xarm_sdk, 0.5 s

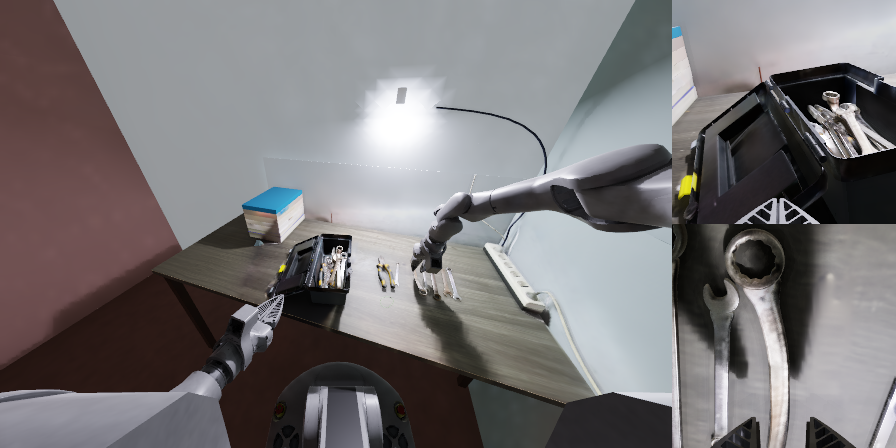R 504 -346 50, 33 -6 -94, 17 99 0, 26. L 280 201 130, 93 -25 -28, -30 -95 -14, 0. Base. Camera -119 25 652, 86 0 -51, 0 -100 1
right.set_servo_cartesian([504.3, -346.0, 49.7, 179.9, 19.9, 170.1])
right.set_gripper_position(183)
left.set_servo_cartesian([279.7, 200.9, 130.4, -153.9, -72.1, -42.4])
left.set_gripper_position(0)
base.move(0.0, 0.0, 0.0)

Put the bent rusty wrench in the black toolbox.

right.set_servo_cartesian([503.1, -345.5, 35.2, 179.6, 19.5, 169.9])
right.set_gripper_position(182)
left.set_servo_cartesian([279.8, 200.9, 130.4, -154.1, -72.0, -42.3])
